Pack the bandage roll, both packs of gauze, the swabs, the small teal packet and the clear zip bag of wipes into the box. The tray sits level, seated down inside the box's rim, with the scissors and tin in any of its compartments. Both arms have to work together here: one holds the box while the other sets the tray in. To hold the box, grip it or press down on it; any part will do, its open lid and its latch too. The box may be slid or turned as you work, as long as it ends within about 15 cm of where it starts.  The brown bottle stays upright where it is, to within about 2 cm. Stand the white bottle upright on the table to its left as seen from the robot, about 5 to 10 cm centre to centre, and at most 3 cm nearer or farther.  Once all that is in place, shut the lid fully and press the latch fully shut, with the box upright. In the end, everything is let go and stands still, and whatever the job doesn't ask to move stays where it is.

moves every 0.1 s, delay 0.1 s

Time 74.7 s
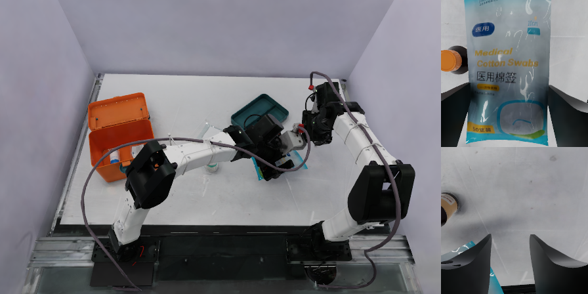C558 R580703382503591541600499493038 L548703360569571518524500403083

L502506499
L502506499
L501506499
L501506499
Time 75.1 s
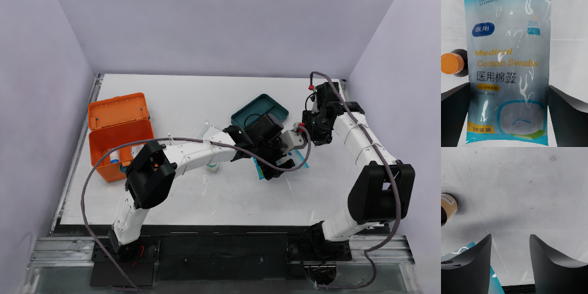C558 R580703382503591541600499493038 L549703360569570518524501403083

L501506499
L501506499
L500506499
L501506499
L500504499
L500503499
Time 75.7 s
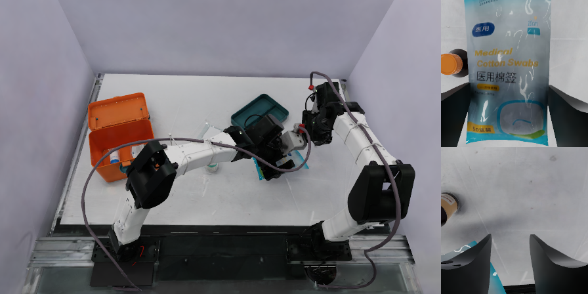C558 R580703382503591541600499493038 L549704360569571517524501403083

hold
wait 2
L489487495498499506490
L479474491496498512490
L473452495499498510490
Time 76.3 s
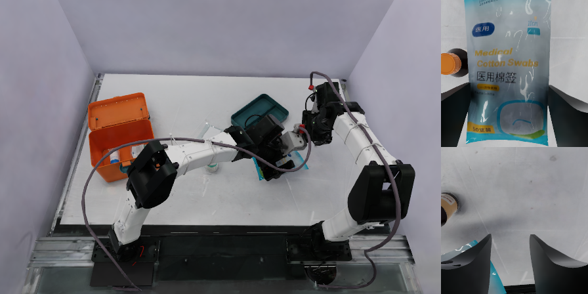C558 R580703382503591541600499493038 L549701360567572516524500403083

L469440500502499507490
L450453505504499506490
L435459508506499504490
L418469512506498503490
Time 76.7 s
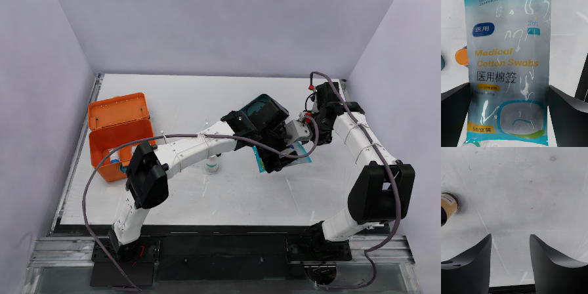C558 R580703382503591541600499493038 L545688359566573517522503402083

L411479513505498503490
L411491508503499504490
L414501504502500505490
L414506501501501506490
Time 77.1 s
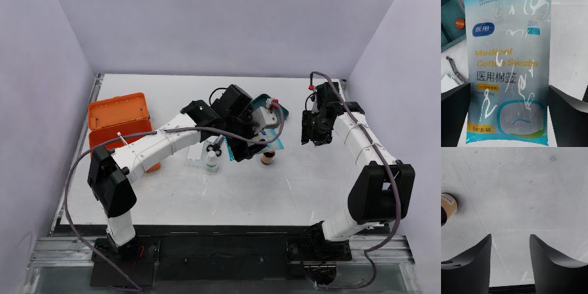C558 R580703382503591541600499493038 L517680365564573524526509404083

L415505500500502506490
L416503499500502505490
L417503497500503504490
L418506494500504504490
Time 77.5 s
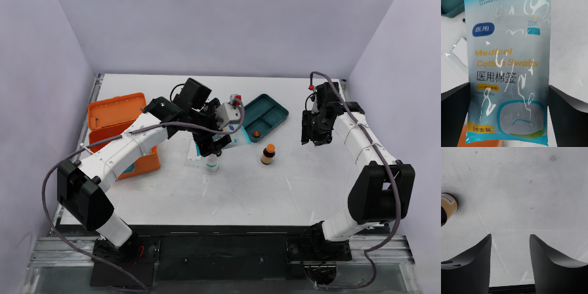C558 R580703382503591541600499493038 L496680369562574528527513405083

L420507493499504504490
L422507492499504504490
L424508491498505504490
L425509490498505504490
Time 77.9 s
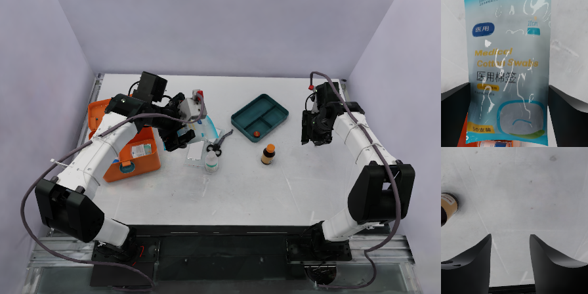C558 R580703382503591541600499493038 L470679373559574532529518406083

L426508488498505503490
L429506489498504502490
L431503491498504501490
L432501497500504501490
